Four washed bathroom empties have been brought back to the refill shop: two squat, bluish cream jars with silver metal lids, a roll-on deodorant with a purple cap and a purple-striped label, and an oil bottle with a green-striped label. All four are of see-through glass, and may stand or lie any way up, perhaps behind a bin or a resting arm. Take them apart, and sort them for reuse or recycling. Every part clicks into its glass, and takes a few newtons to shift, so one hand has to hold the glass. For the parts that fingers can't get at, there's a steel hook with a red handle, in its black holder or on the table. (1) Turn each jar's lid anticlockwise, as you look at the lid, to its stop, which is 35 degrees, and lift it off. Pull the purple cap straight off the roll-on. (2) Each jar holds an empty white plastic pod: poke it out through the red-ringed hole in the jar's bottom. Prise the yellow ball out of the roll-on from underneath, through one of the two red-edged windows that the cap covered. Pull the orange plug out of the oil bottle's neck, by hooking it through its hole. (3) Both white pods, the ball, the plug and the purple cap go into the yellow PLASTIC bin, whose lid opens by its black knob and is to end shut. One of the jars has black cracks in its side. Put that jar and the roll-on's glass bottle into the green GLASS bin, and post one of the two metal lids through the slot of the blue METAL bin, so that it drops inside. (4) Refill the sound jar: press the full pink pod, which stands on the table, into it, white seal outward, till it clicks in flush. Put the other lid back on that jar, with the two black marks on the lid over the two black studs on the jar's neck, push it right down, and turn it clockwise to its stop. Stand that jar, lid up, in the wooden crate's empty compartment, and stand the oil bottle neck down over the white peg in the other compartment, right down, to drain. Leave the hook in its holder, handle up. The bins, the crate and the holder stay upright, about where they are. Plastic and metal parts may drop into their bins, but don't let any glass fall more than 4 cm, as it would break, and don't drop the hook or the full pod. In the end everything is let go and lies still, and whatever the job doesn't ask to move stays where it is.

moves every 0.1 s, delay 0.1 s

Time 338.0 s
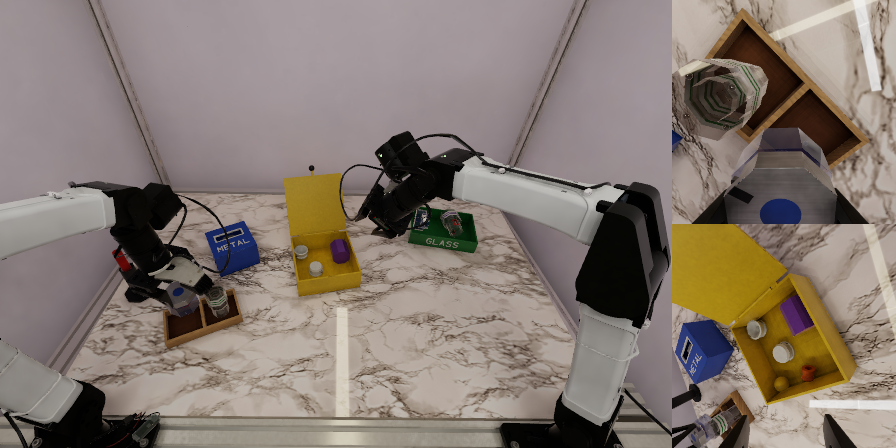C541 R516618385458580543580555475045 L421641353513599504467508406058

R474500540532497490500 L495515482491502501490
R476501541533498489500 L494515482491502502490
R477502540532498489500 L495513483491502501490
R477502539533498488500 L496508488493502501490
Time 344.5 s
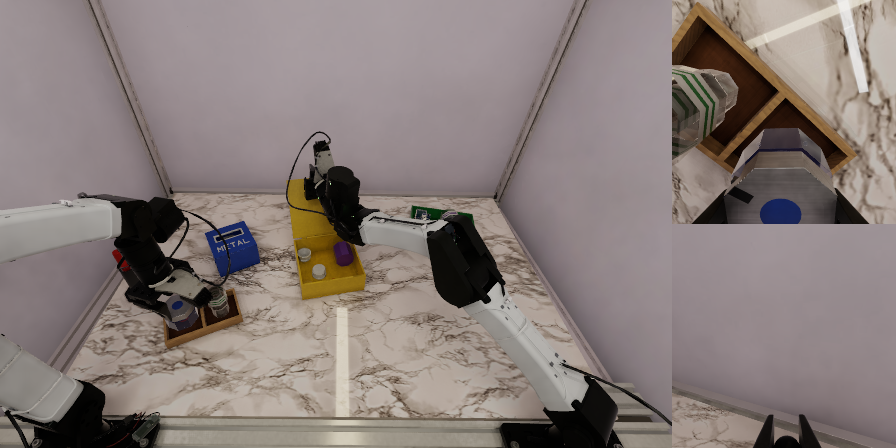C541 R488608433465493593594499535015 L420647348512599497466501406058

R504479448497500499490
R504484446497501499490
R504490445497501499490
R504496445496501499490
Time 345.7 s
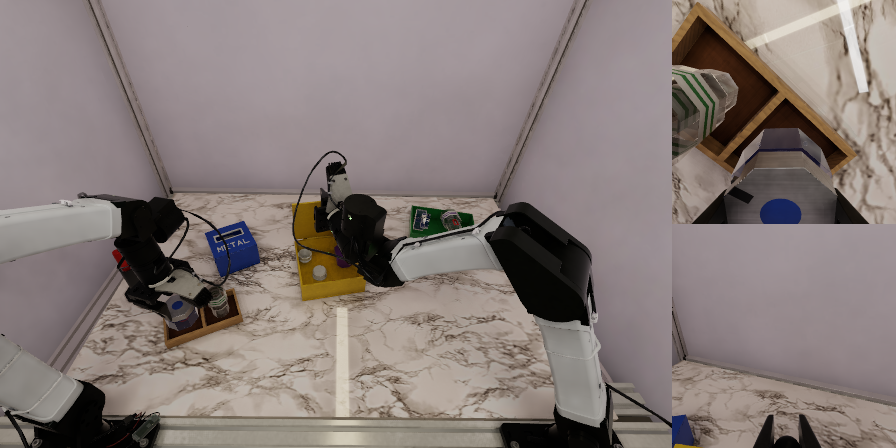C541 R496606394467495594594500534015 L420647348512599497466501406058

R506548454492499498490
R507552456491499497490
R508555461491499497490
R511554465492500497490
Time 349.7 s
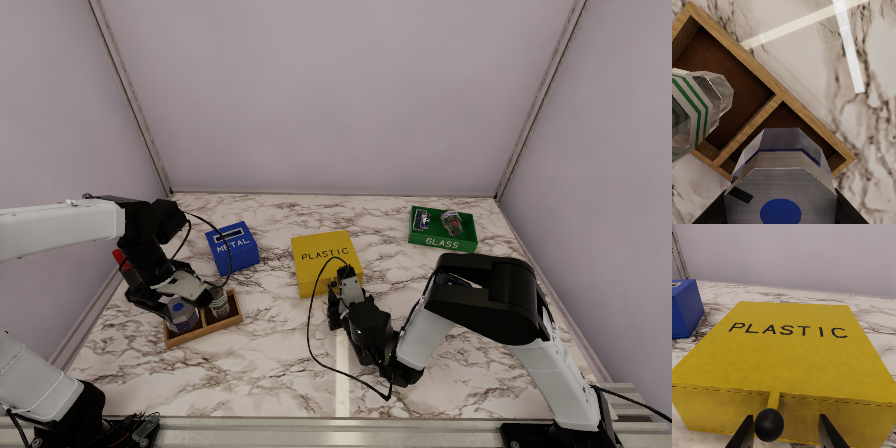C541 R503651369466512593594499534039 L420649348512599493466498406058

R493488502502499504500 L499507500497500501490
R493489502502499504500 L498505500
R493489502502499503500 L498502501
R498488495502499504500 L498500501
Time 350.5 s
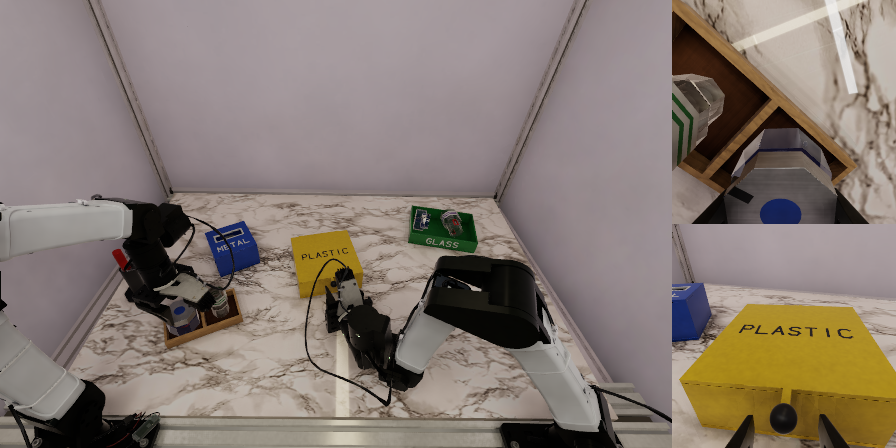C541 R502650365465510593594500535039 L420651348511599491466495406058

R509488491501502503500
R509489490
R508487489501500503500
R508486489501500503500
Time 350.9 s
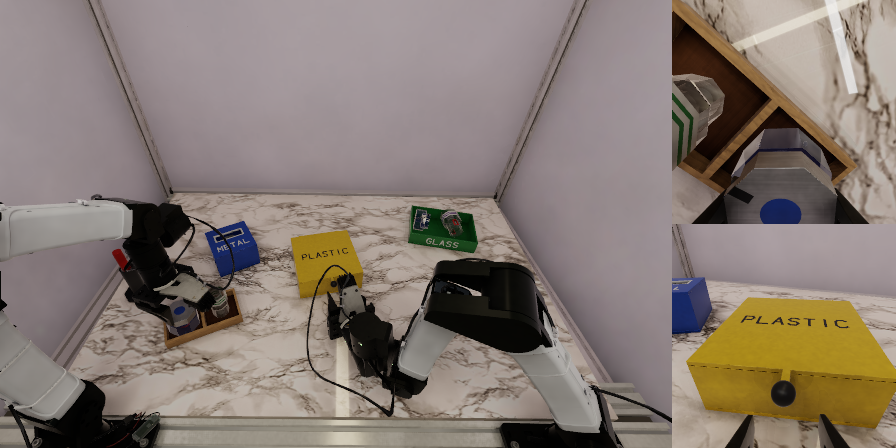C541 R503651362465511593594498535039 L420651348511599491466495406058

R508486490501500503500
R507486492501500504500
R505486494501501504500
R505487497501501504500
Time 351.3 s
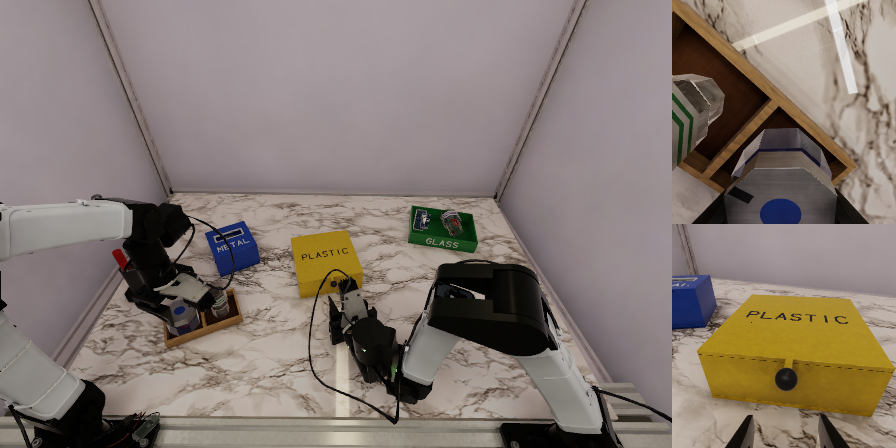C541 R503651360464511593593498536039 L420651348511599491466495406058

R505486499501501504500
R505486499501501504500
R505486499501501504500
R504488499501501504500
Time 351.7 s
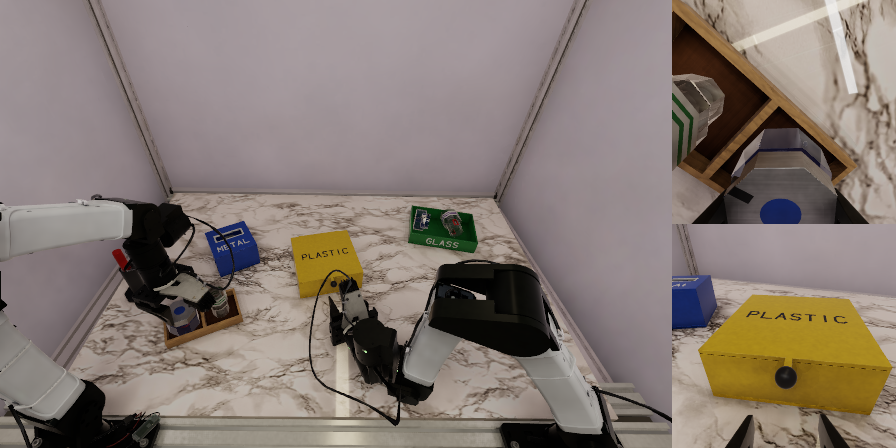C541 R504650360464510593593499536039 L420651348511599491466495406058

R503492500
R502499500
R501502500
R501502500
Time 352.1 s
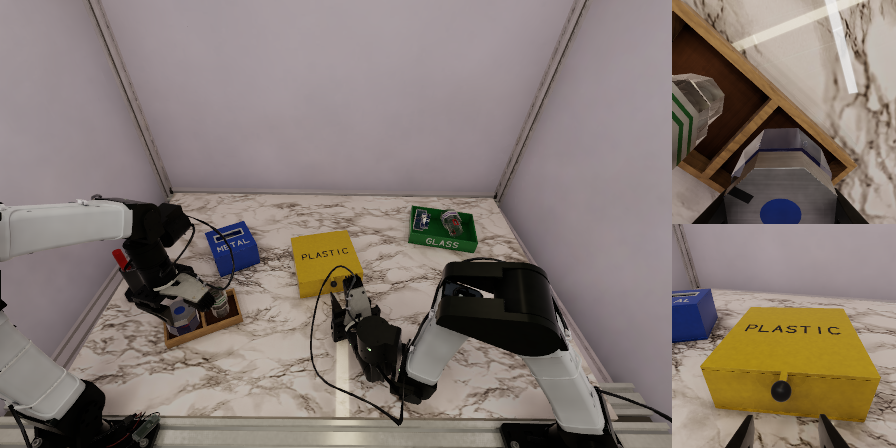C541 R505647360465508593594502535039 L420651348511599491465495406058

R500502500
R500502500
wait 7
L500502501504499499490
L499505502507499498490
L499505502507499498490
L499502503507499498490
L500500505505499499490
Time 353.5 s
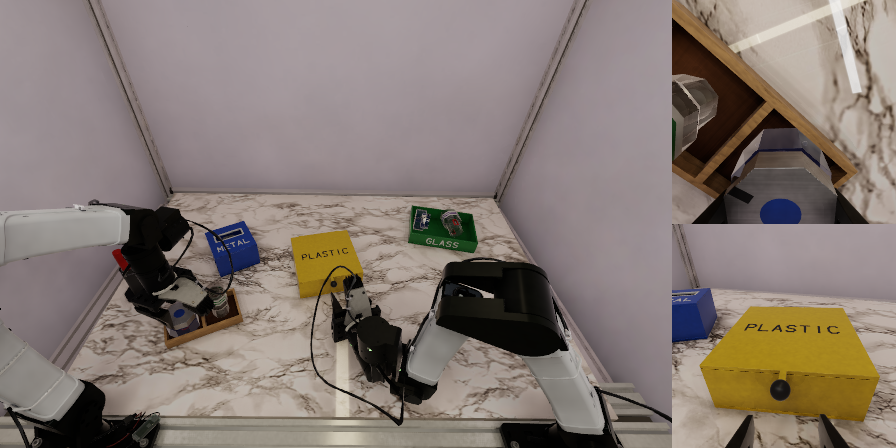C541 R505647360465508593594501535039 L420652347512599494465498406058

L499500505503499499490
L499499504503499499490
L499499504503499499490
L499499503502499499517
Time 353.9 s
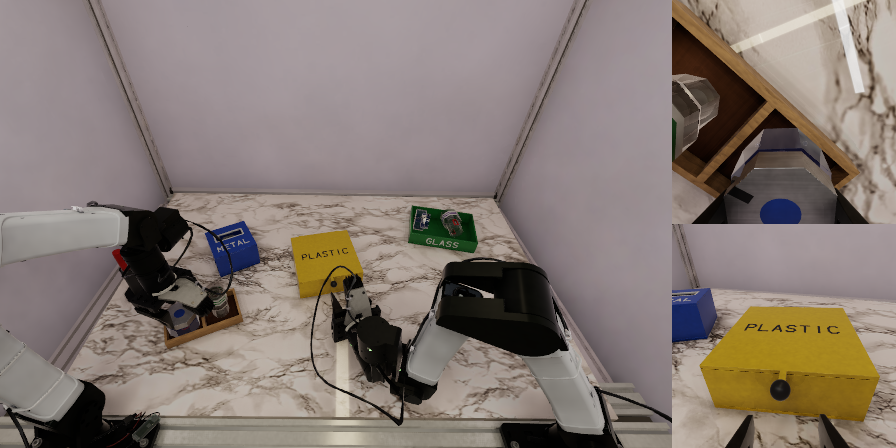C541 R505647360465508593594501535039 L420653347512599495465499406058

L499500502502499499517
L500500501501499500517
hold
L500502498
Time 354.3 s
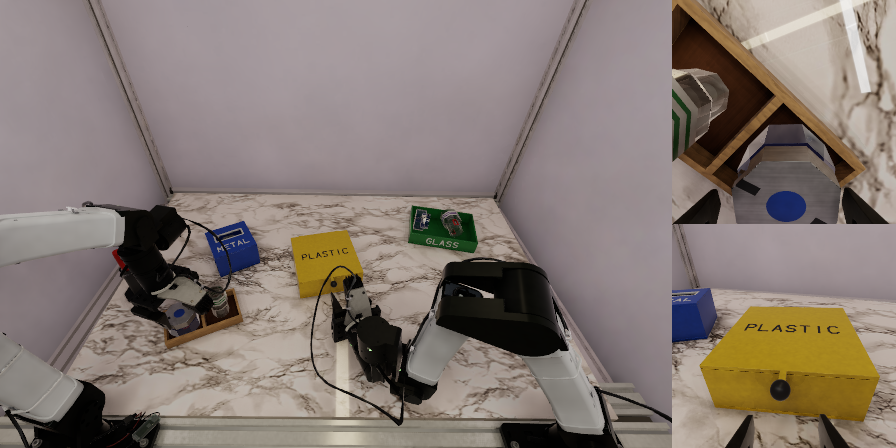C541 R505647360465508593594501535039 L419652348512599498466502406074

L500503498
L500503498
L498494494497500500500
L496485490495500501500
L495477489494500501500
L494468490494500501500
L497456502500500500500
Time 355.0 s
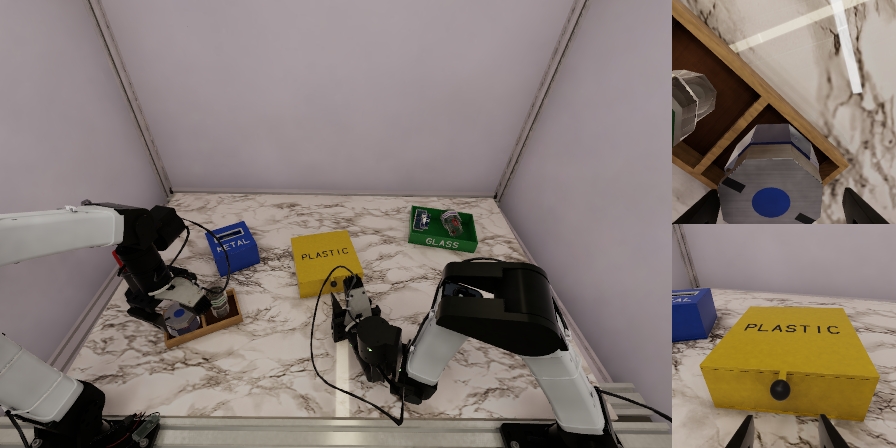C541 R505647360465508593594501535039 L418648346511599493467497406074

L499449509505501499500
L500460508504501499500
L499474503
L498488497
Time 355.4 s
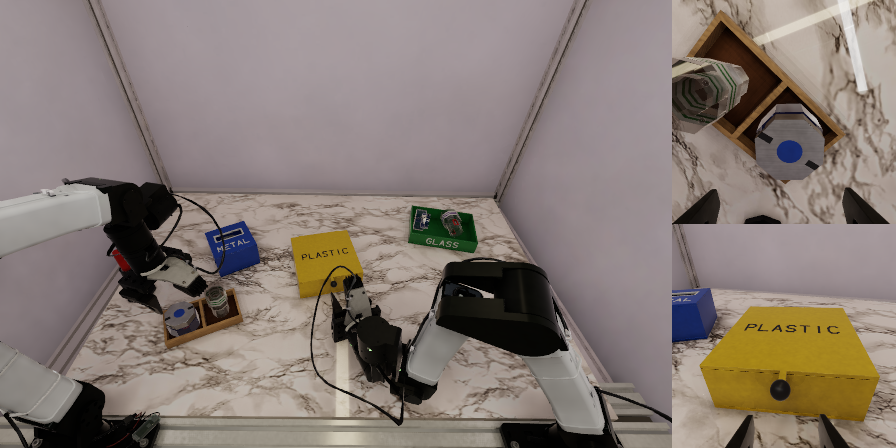C541 R505647360465508593594501535039 L419638349512599498466502406074

L498494497
L499494499
L499493501
L500494502
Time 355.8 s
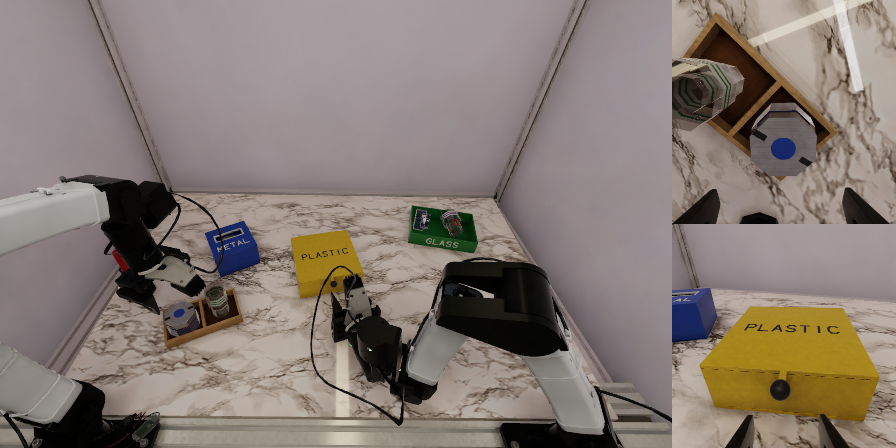C541 R505647360465509593594501535039 L418638348512599496466500406074

L500495502
L501497501
L500499500
hold
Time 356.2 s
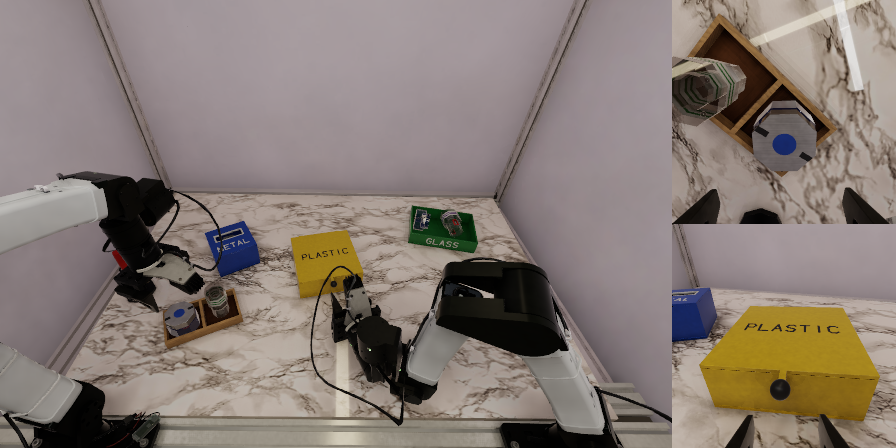C541 R505647360465509593594501535039 L418636348512599496466501406074

hold
hold
hold
hold
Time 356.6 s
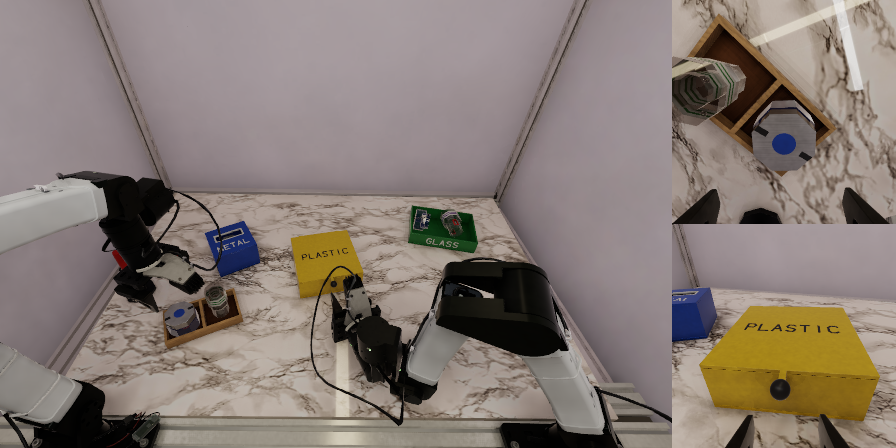C541 R505647360465509593594501535039 L418636348512599496466501406074

hold
hold
hold
hold
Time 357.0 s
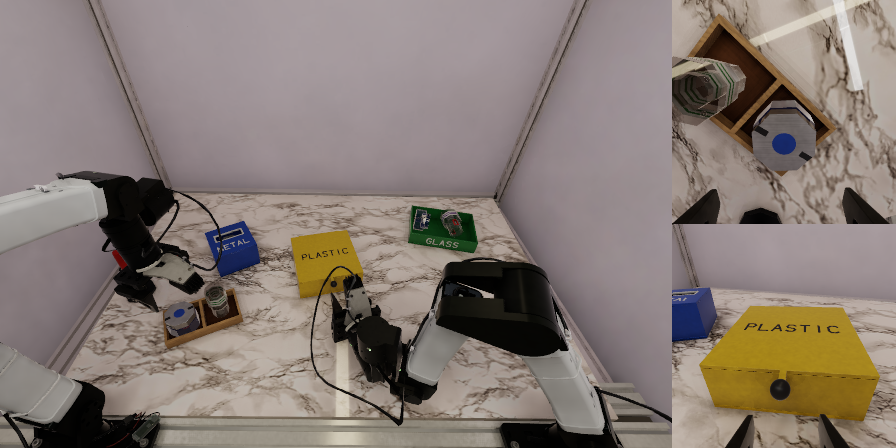C541 R505647360465509593594501535039 L418636348512599496466501406074

hold
hold
hold
hold
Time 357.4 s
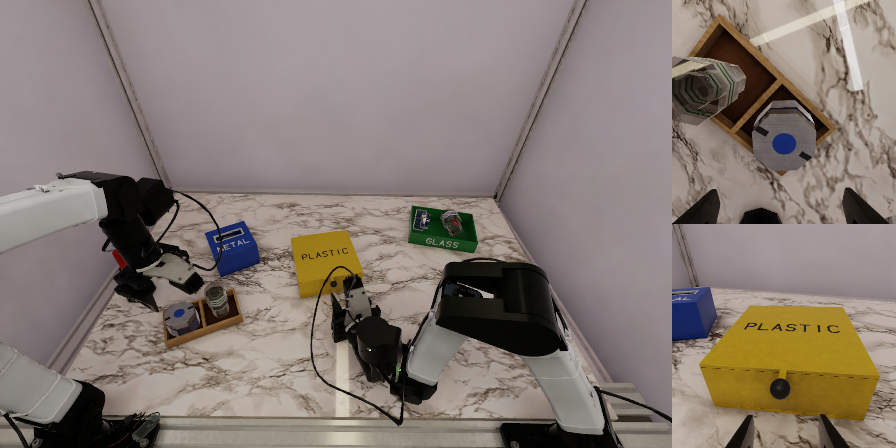C541 R505647360465509593594501535039 L418636348512599496466501406074

done
